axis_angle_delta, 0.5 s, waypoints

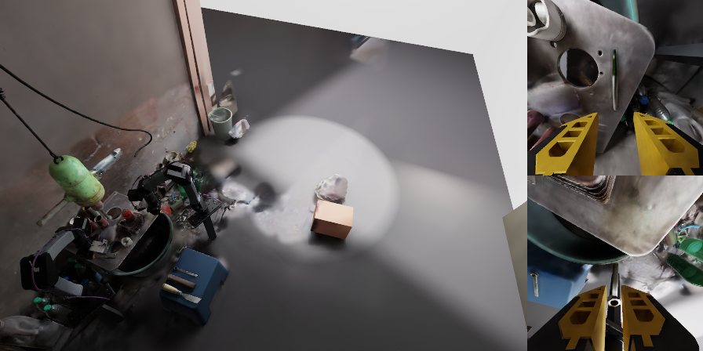R 179 -164 67, -4 0 -100, 76 -65 -4, 15. L 200 212 82, 0 1 -100, -64 77 1, 40. Camera -842 3 1418, 43 -46 -78, -74 -68 0

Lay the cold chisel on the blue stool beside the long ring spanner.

right position: -4.2 0.2 -1.3; rotation: -0.02 0.01 1.00 23.4; gripper: 0.0
left position: 0.0 -0.1 -6.0; rotation: 0.08 -0.01 -1.00 0.9; gripper: 4.1
